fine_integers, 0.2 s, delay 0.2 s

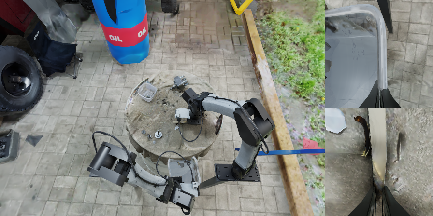R 267 -94 11, 3 10 -99, 100 -1 3, 11. L -66 -37 -13, 23 -38 -89, -97 -11 -21, 2. Camera -136 48 891, 48 2 -88, 3 -100 -1
26682,-9388,1125,-21954,-21718,-1396,1094,-6613,-3653,-1341,21508,-20132,6705,222

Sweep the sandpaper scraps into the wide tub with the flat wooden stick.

21534,-9724,-241,-21712,-21948,-635,0,-6622,-3654,-1349,21501,-20139,6689,0
